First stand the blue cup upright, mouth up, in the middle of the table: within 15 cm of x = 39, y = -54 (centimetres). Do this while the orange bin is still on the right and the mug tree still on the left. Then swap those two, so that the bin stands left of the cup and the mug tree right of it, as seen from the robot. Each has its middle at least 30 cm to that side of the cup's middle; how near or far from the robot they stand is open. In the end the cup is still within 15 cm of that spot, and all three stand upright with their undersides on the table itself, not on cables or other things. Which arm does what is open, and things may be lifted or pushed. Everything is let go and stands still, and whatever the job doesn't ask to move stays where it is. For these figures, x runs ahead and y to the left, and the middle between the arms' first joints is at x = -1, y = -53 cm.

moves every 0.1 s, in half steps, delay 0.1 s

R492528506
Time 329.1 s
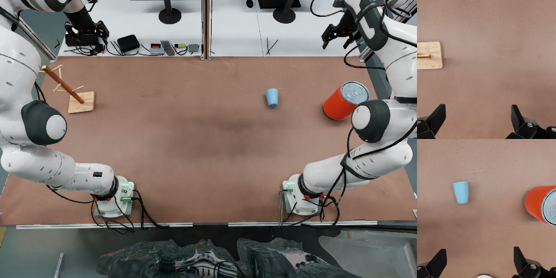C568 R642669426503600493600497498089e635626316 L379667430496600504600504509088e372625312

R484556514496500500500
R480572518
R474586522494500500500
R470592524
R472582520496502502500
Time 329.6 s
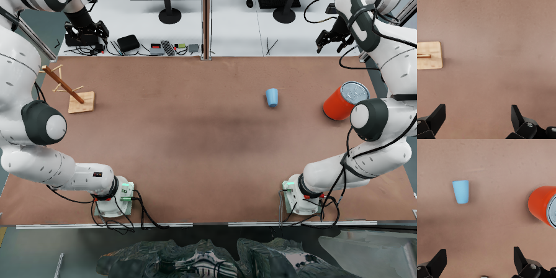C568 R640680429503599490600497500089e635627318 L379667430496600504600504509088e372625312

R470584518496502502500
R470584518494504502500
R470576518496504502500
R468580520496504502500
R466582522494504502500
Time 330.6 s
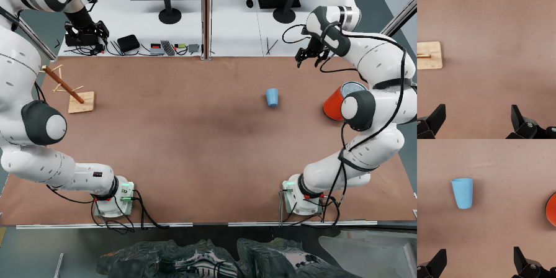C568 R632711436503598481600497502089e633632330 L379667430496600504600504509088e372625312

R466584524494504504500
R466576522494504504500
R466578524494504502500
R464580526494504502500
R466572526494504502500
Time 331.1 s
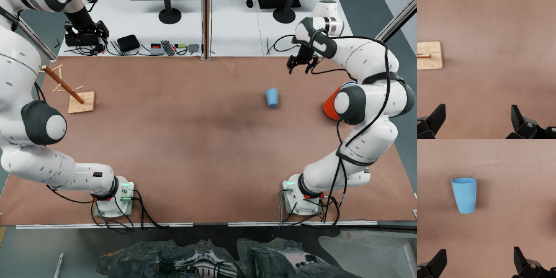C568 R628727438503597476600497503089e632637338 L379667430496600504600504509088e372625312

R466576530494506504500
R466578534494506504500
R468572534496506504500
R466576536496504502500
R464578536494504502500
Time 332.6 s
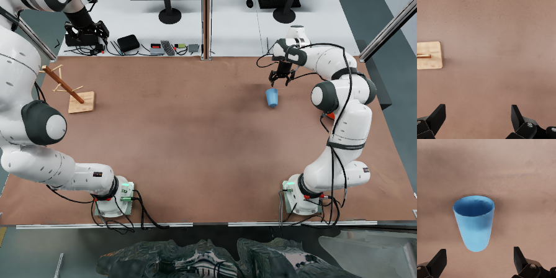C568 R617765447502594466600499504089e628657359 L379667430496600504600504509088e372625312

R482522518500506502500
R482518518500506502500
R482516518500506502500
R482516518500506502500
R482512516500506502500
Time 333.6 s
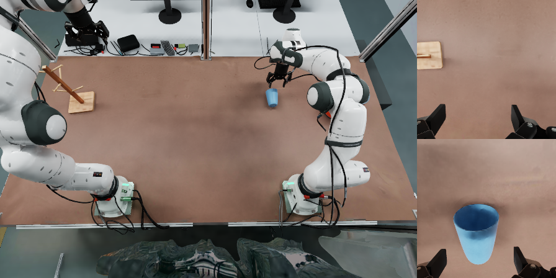C568 R615770449502594465600499503089e627662362 L379667430496600504600504509088e372625312

R488496506
R492498502
hold
hold
hold
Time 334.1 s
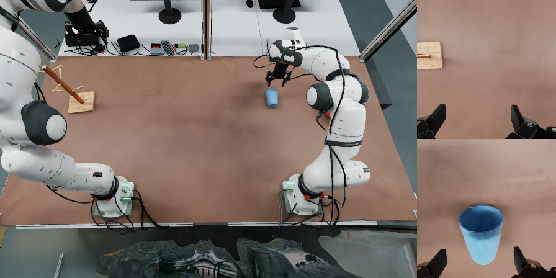C568 R614770450501594465600500501089e627663363 L379667430496600504600504509088e372625312

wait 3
R502524490
R500548480
R500568472
R500578468
R500576466
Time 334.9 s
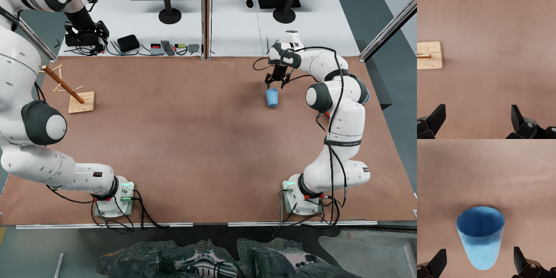C568 R614777448501593464600500501089e627664363 L379667430496600504600504509088e372625312

R500566466
R498554470
R498544472
R498536476
R500532478
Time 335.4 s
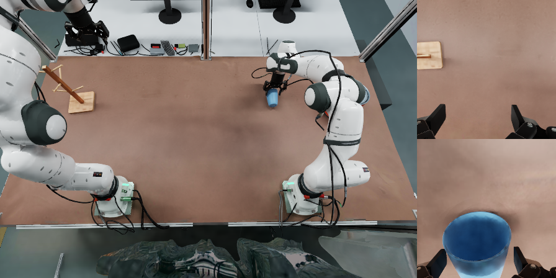C568 R614788444501593464600500501089e627666364 L379667430496600504600504509088e372625312

R500526480
R500522482
R500514486504500500460
R500510490504500500460
R498506490504500500460
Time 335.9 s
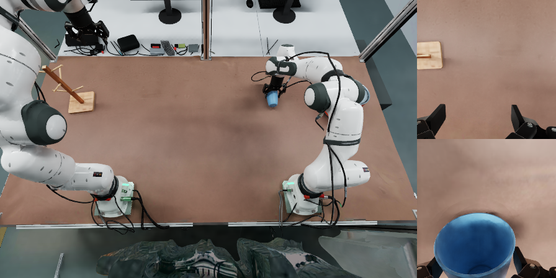C568 R614791443501593464600500501075e627666364 L379667430496600504600504509088e372625312

R500504490502500500460
R500502490502500500460
R500502490502500500460
R500502490
R500502490
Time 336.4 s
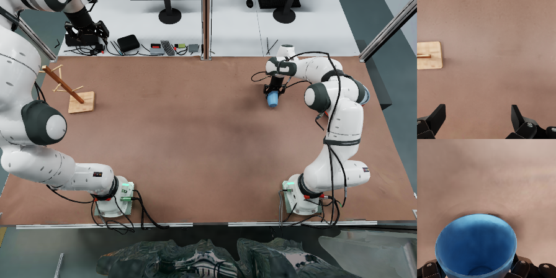C568 R614791443501593464600500501075e627666364 L379667430496600504600504509088e372625312

R500502490
R500502490
R500488490
R500474492
R500450492
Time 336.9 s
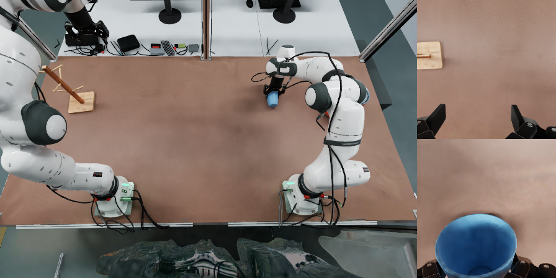C568 R614791442500594465600500501075e627664363 L379667430496600504600504509088e372625312

R500426496
R500398500
R502378500
R502402498
R502434498
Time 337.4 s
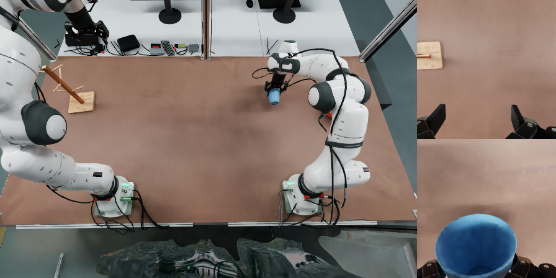C568 R613778442500594466600500501075e627659360 L379667430496600504600504509088e372625312

R504466498
R504486496
R504492498
R504490502
R502488504
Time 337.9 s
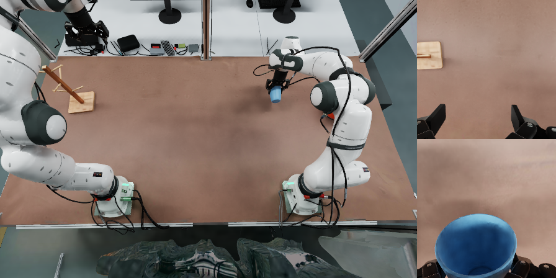C568 R613776441500594465600500501075e627656358 L379667430496600504600504509088e372625312

R502488506
R502488508
R502490508
R502494506
R502498504
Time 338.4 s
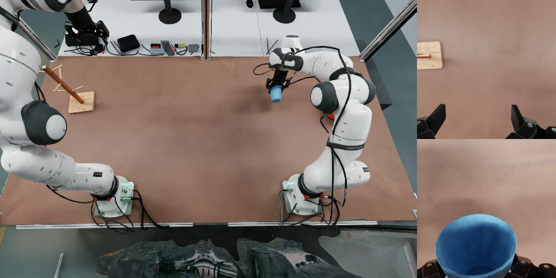C568 R613774441500594465600500501075e627656358 L379667430496600504600504509088e372625312

R504502502
R504504500
R502504500
R502504500
hold
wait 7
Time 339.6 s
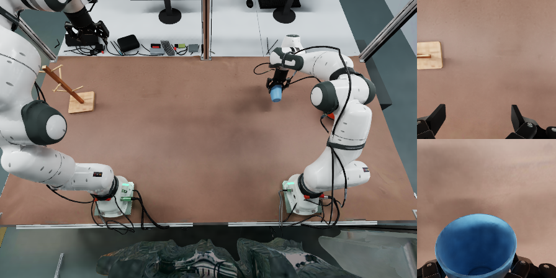C568 R614774441500594465600500501075e627656358 L379667430496600504600504509088e372625312

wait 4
R480498498506500500490
R458496494510502500490
R430494488518504500490
R408490476524508500490
R420484470520506500490
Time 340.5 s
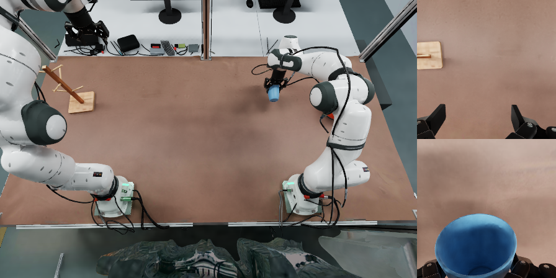C568 R607775443500596471600500499075e625655357 L379667430496600504600504509088e372625312

R420478460522508500490
R422476460526510500490
R426478462528510500490
R420480458530512500490
R416480456532512498490
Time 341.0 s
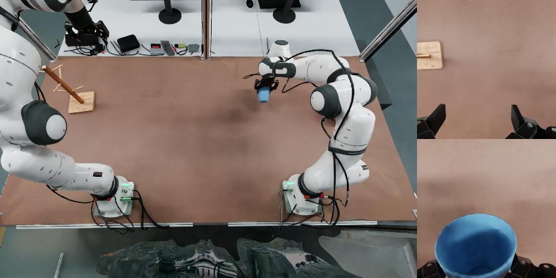C568 R591774441499599486600500494075e620648349 L379667430496600504600504509088e372625312

R424480458530510498490
R424480458534510494490
R426478462536510494490
R434478466534510494490
R432478464536510494490
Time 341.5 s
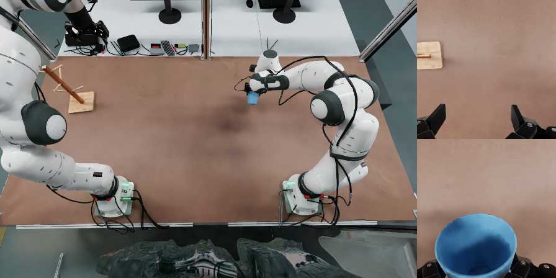C568 R573773437500600507599501487075e614642341 L379667430496600504600504509088e372625312

R432478466538512492490
R440478470534510494490
R432478468536510494490
R428478470538510494490
R440478474534510494490
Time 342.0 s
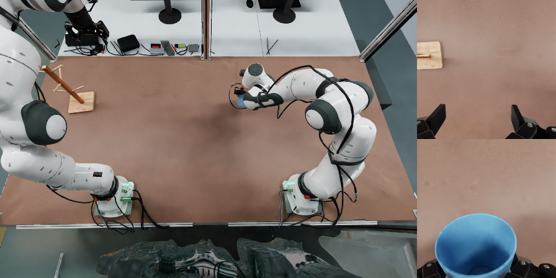C568 R559771434507595529598499480075e606640334 L379667430496600504600504509088e372625312

R432480470534510496490
R426480474536510494490
R434484480532510496490
R426488480532510494490
R422492484534510490490
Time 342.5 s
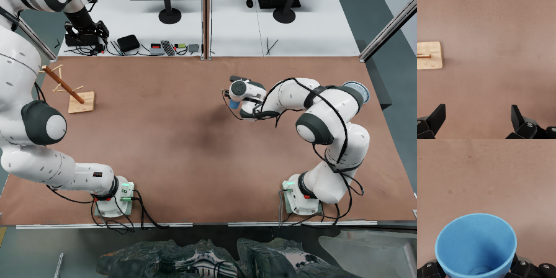C568 R545768428513587548596500473075e596641326 L379667430496600504600504509088e372625312

R428490494534510490490
R418490498536510488490
R412488500536510488490
R418488504534508488490
R412488502536508488490
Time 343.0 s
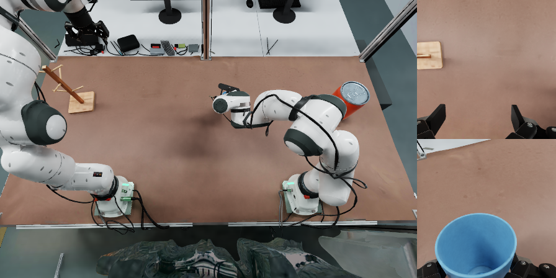C568 R531767424523575562594500466075e584646319 L379667430496600504600504509088e372625312

R410488502536508486490
R416488504534508488490
R410488504534506488490
R404486502534506488490
R412486504532506488490
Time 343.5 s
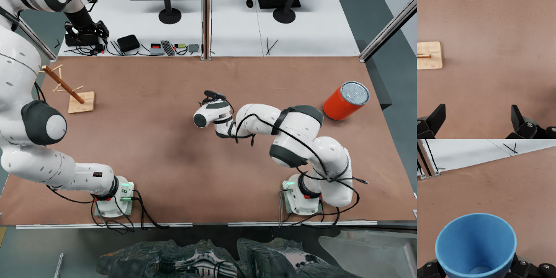C568 R516765421532561573592500461075e573656313 L379667430496600504600504509088e372625312

R406490500530506488490
R402496498528506488490
R420502498520506492490
R426524496514504496490
R438540498510504498490
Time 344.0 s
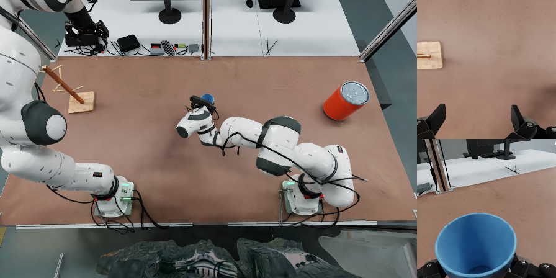C568 R501764420537547580591500458075e563669310 L379667430496600504600504509088e372625312

R456536500506504498490
R470542502
R480542504
R486542504
R492530504
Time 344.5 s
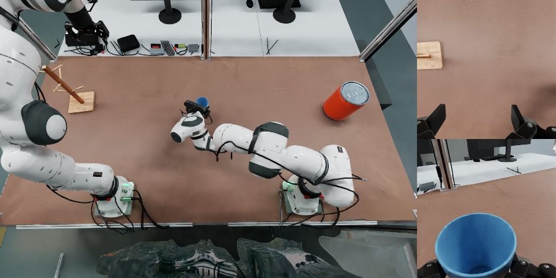C568 R496771419539544581590499457075e559680311 L379667430496600504600504509088e372625312

R494526504
R496522502
R496522500
R496524500
R496518500
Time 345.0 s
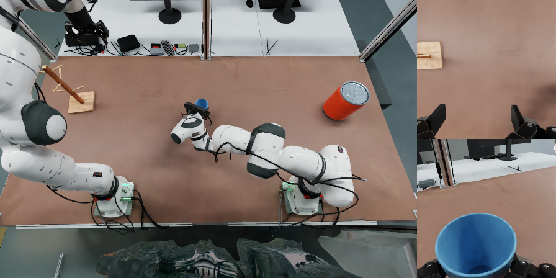C568 R496775420539544581590499457075e558683311 L379667430496600504600504509088e372625312

R496520500
R496520500
R496520500
R496514500
R496510500
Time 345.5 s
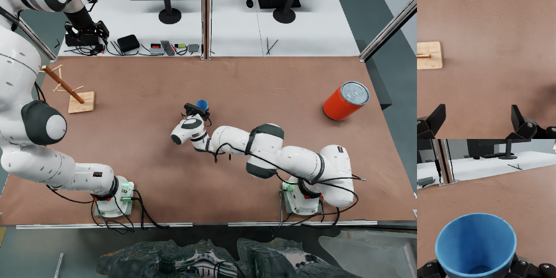C568 R495778419539543581590499457075e558685312 L379667430496600504600504509088e372625312

R496506500
R498506500
R498506500
R498504500
hold
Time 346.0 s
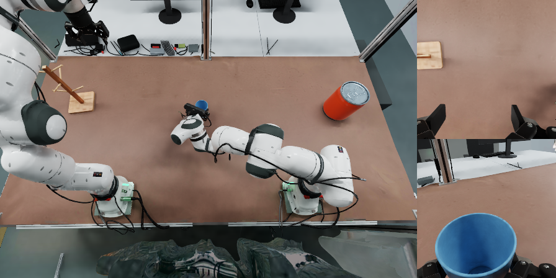C568 R495778420539544581590500457075e558686312 L379667430496600504600504509088e372625312

hold
hold
hold
hold
hold
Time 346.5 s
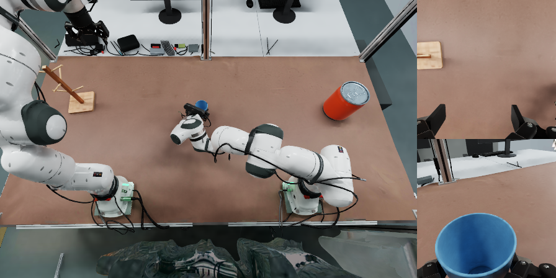C568 R495779419539544581590500456075e557687312 L379667430496600504600504509088e372625312

R502504500
R502510500
R502514500
R500514500
R498512502
R498508502
R498506502500498502515
R498506502500498502515
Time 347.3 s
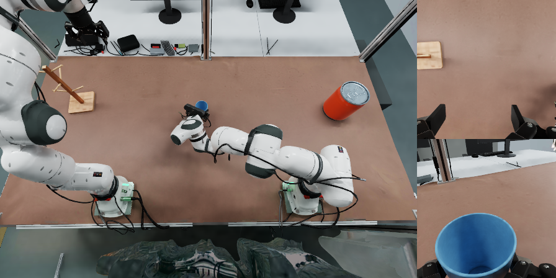C568 R495780419540544581590500456075e557688312 L379667430496600504600504509088e372625312

R498506502500498502515
R498506502500498502510
R498506502
R498504502
hold
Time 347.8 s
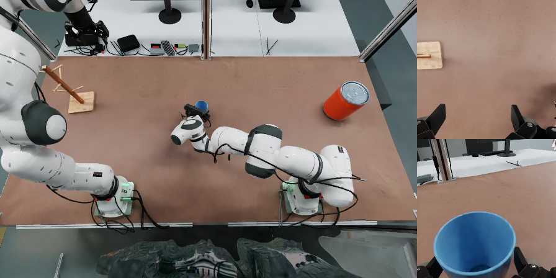C568 R495781420539544581590500456089e557688312 L379667430496600504600504509088e372625312

hold
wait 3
R496480488
R490464476
R482440460
R478420446
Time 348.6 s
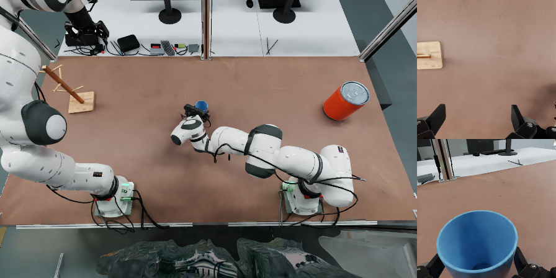C568 R493780419538545581590501457089e557686312 L379667430496600504600504509088e372625312

R486424448
R506418446
R526418446496502494500
R540418448496502494500
R568430460488504498500
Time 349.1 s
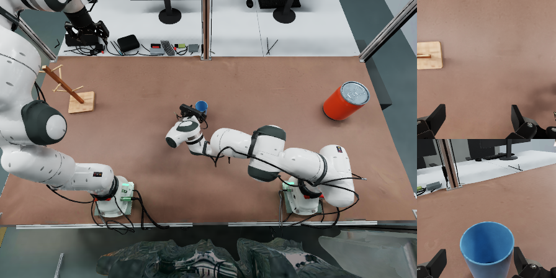C568 R490767411537544581590504457089e559678308 L379667430496600504600504509088e372625312

R592442474480506502500
R612456487472508504500
R594470488476506504500
R596478488470508508500
R598484484466508512500
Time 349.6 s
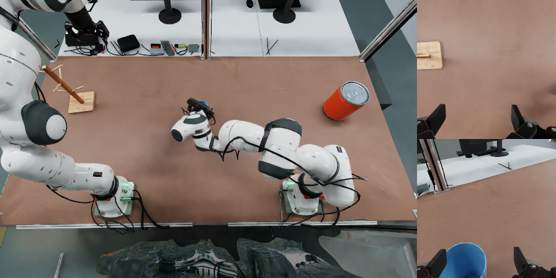C568 R503758411539553575588503452089e567662308 L379667430496600504600504509088e372625312

R594488484464508514500
R602484484460510516500
R606480482456510520500
R590480480462508518500
R590478478460508520500
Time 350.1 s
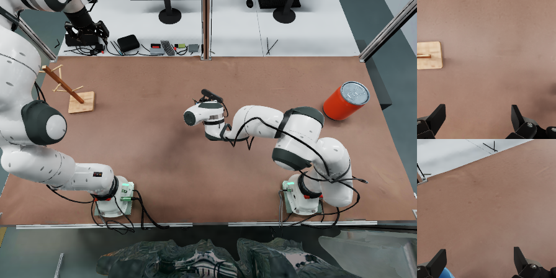C568 R519757414538570561583503445089e578649312 L379667430496600504600504509088e372625312

R592480476458508522500
R572486474466506518500
R578482478464506522500
R582482478462508524500
R564484476468506520500
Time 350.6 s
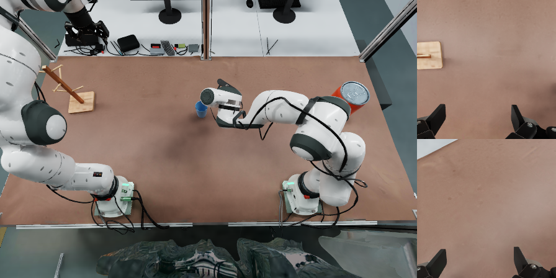C568 R534754414532585542578501438089e591640316 L379667430496600504600504509088e372625312

R570480480468506524500
R574478478464508528500
R556484476470504522500
R566480482470506524500
R568478480468508528500
